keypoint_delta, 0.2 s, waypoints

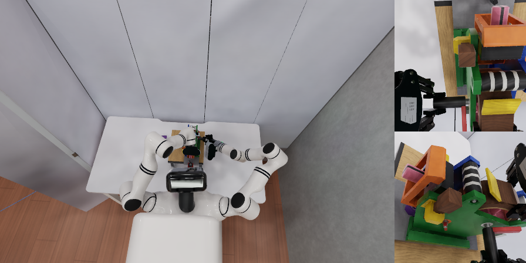R 55 1235 625, -49 63 60, 5 -67 74, 17. L -25 1192 642, 4 85 53, -100 0 7, 40. Camera 1465, 0 88 48, 100 0 0

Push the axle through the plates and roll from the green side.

R493500500499497503498503496 L500500500540500497460500503
